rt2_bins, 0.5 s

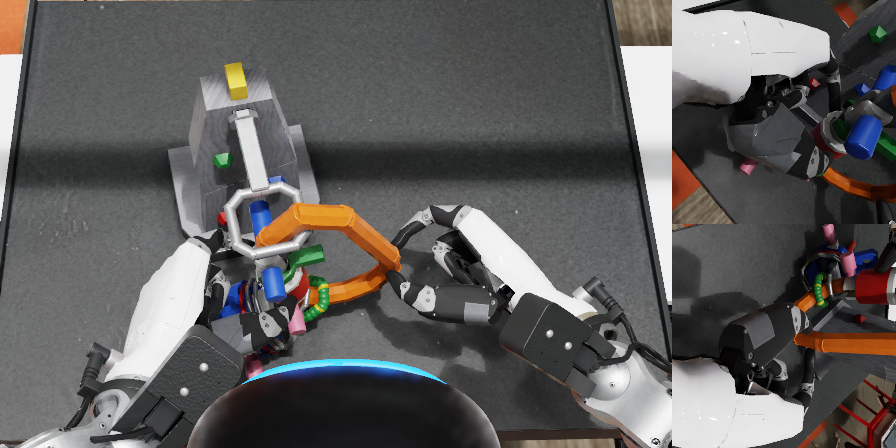R 310 -58 114, 12 93 -34, 99 -11 5, 17, tips 5 86 180, -5 120 178, -14 82 116, -32 84 115, -51 89 116. L 287 41 138, 41 -81 -42, -89 -46 2, 36, tips -3 -71 184, -12 -125 180, -21 -81 116, -38 -83 114, -56 -87 113. Camera 2 17 861, 42 -3 -91, -1 -100 3

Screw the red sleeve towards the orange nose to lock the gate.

0 128 128 128 128 128 128 255 128 128 128 128 128 128 128 128 128 128 128 128 128 128 128 129 128 126 133 118 68 255 128 128 128 128 128 128 128 128 128 128 128 128 128 128 128
